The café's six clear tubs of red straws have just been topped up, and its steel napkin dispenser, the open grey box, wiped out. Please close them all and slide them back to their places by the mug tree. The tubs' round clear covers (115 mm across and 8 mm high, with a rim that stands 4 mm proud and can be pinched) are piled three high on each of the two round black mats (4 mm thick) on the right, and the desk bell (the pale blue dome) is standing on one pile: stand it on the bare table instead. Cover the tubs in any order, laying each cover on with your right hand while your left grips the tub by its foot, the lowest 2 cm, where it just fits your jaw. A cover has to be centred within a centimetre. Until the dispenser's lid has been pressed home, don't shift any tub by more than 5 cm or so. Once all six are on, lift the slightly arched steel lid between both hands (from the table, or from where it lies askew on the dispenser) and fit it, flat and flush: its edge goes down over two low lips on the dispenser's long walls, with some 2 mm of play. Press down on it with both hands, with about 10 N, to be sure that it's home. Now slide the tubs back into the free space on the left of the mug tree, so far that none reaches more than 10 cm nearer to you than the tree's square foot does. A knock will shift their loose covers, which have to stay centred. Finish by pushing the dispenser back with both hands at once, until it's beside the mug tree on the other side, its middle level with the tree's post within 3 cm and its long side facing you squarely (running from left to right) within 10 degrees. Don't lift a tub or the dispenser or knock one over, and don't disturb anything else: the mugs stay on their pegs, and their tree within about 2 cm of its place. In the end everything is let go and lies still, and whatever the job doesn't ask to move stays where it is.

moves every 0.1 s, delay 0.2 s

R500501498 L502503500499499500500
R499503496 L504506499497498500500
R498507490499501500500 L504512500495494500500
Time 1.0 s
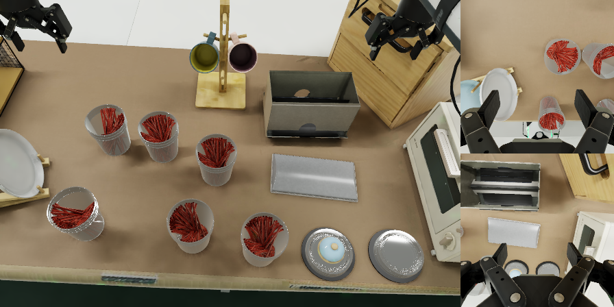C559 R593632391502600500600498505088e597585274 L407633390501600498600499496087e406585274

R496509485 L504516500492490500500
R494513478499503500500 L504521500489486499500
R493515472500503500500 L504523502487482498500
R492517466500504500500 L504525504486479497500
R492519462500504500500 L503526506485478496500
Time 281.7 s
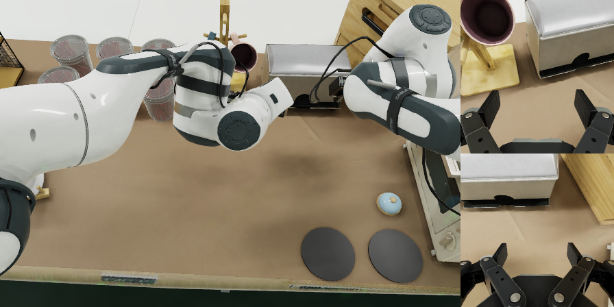C559 R585673398500595532600500499088e596581262 L527673396521563575596500473087e424593287

hold
hold
hold
hold
hold
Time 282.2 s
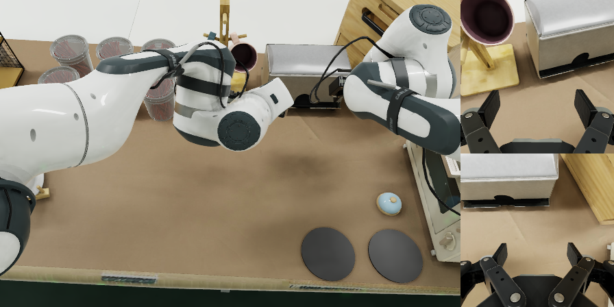C559 R585673398500595532600500499088e596581262 L527673396521563575596500473087e424593287

hold
hold
hold
hold
hold
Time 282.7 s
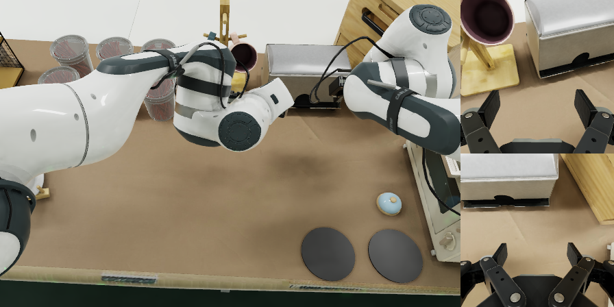C559 R585673398500595532600500499088e596581262 L527673396520563575596500474087e425593287

done
